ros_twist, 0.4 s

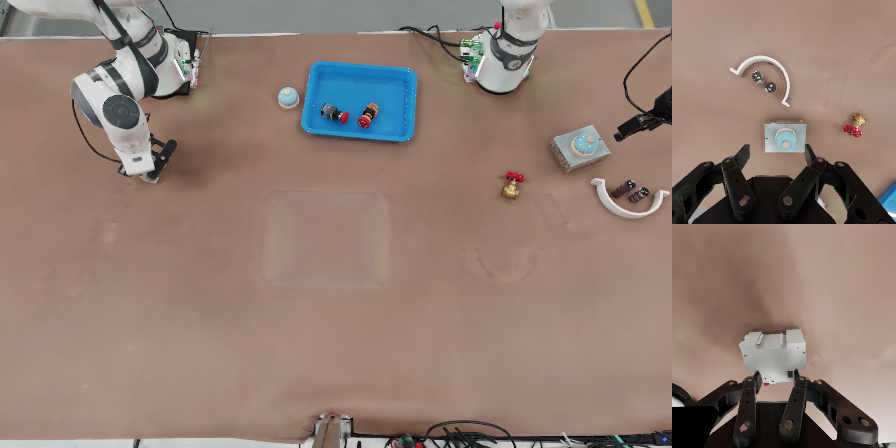R 308 -550 30, -16 -38 -91, 93 -38 -1, 45. L 321 746 180, -8 -3 -100, 35 -94 0, 83. Camera 864 33 1039, -34 -1 -94, 0 100 -2

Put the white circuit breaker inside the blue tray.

right_twist: {linear: {x: 0.010, y: 0.098, z: 0.119}, angular: {x: -0.01, y: 0.00, z: -0.02}}
right_gripper: {position: 0.005}
left_twist: {linear: {x: 0.000, y: 0.000, z: 0.000}, angular: {x: 0.00, y: 0.00, z: 0.00}}
left_gripper: {position: 0.084}
